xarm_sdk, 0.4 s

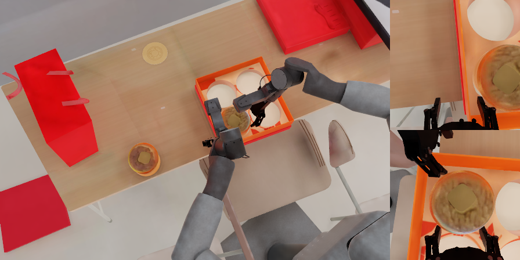R 524 -159 76, 8 38 -92, 98 -22 0, 70. L 526 -8 77, 33 -13 -93, -34 -94 1, 68. Camera 275 258 1288, 26 -18 -95, -61 -79 -2
right.set_servo_cartesian([524.3, -159.2, 76.4, -179.8, -22.8, 77.4])
right.set_gripper_position(850)
left.set_servo_cartesian([525.7, -7.8, 76.8, 179.3, -21.0, -19.9])
left.set_gripper_position(824)

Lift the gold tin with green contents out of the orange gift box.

right.set_servo_cartesian([522.5, -145.6, 95.5, -179.2, -23.8, 78.4])
left.set_servo_cartesian([521.7, -19.3, 92.7, 178.1, -21.5, -20.2])
left.set_gripper_position(850)
